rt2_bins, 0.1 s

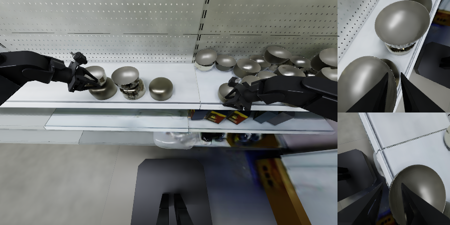R 495 -251 45, 34 40 -85, 89 -43 15, 40. L 550 342 100, 37 -51 -78, -89 -42 -15, 27. Base. Camera 217 24 428, 49 0 -87, 0 -100 0

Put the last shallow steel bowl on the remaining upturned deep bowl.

0 128 128 128 128 128 128 147 128 128 128 128 128 128 184 128 128 128
